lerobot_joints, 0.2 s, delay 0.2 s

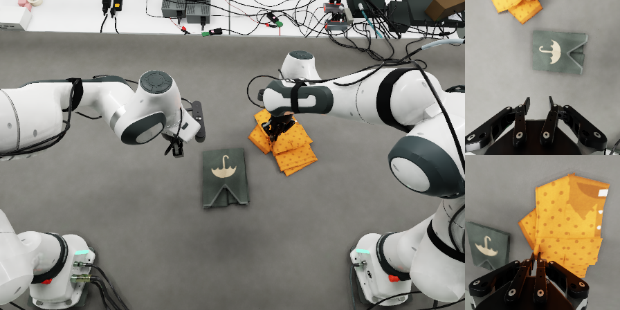R joints 48 27 -16 -117 26 128 -3, 420 -183 71, -28 9 -95, 31 -93 -18, 10. L joints -50 2 2 -136 1 138 32, 340 156 165, 0 0 -100, -99 -17 0, 50. Camera -49 4 1023, 39 -3 -92, -1 -100 3
{"right_j1.pos": 48.3, "right_j2.pos": 26.5, "right_j3.pos": -16.2, "right_j4.pos": -116.7, "right_j5.pos": 25.6, "right_j6.pos": 127.6, "right_j7.pos": -3.2, "right_grip.pos": 12, "left_j1.pos": -49.7, "left_j2.pos": 1.8, "left_j3.pos": 2.5, "left_j4.pos": -135.7, "left_j5.pos": 1.1, "left_j6.pos": 137.8, "left_j7.pos": 31.9, "left_grip.pos": 56}

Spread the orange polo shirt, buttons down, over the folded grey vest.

{"right_j1.pos": 50.1, "right_j2.pos": 30.8, "right_j3.pos": -15.8, "right_j4.pos": -113.7, "right_j5.pos": 27.1, "right_j6.pos": 129.9, "right_j7.pos": 4.4, "right_grip.pos": 0, "left_j1.pos": -49.7, "left_j2.pos": 1.8, "left_j3.pos": 2.5, "left_j4.pos": -135.7, "left_j5.pos": 1.1, "left_j6.pos": 137.8, "left_j7.pos": 31.9, "left_grip.pos": 55}
